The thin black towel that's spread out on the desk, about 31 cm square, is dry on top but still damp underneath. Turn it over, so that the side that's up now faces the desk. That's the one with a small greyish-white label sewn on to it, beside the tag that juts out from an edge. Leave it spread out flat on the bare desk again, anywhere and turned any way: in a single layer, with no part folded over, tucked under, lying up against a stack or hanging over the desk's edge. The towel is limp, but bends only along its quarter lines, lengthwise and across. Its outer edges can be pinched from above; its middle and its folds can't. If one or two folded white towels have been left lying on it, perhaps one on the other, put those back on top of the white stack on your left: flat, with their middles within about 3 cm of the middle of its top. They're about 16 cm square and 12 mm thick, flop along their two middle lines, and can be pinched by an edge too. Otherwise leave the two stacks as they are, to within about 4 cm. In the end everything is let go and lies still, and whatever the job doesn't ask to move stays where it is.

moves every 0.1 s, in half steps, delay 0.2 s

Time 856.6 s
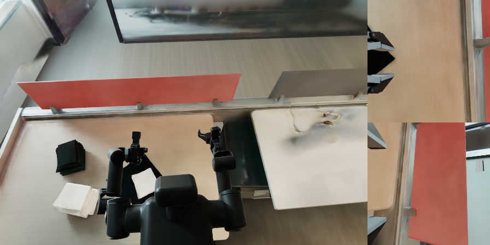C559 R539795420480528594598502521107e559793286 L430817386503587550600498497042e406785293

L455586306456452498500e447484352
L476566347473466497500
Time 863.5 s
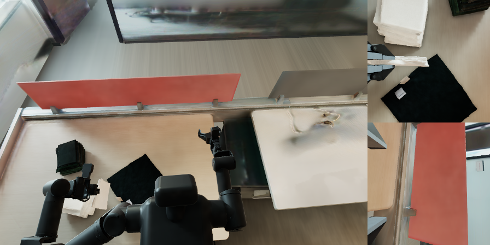C559 R539795420480528594598502521107e559793286 L375802315502599515600498500009e371737240

L409464461498532503491e514384456
L438466467495528504491e510412473
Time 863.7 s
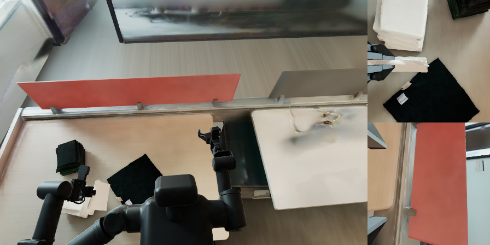C559 R539795420480528594598502521107e559793286 L369803313503599516600498497009e371731236

L467476477495520504491e506446487
L494492491498508503491
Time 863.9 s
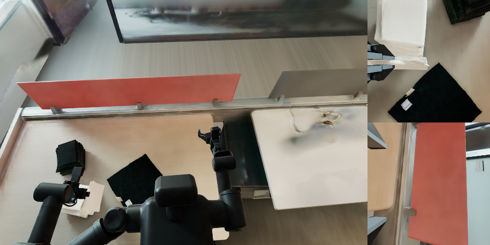C559 R539795420480528594598502521107e559793286 L362800311504599516599498489009e372724233

hold
L501498503
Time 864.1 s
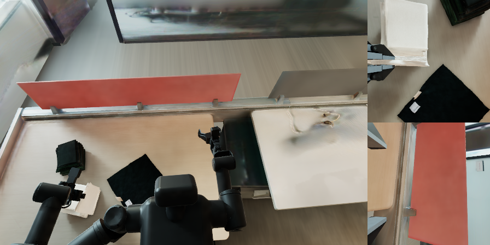C559 R539795420480528594598502521107e559793286 L360799309503599514599499484009e373719232

L500498504
L501498503
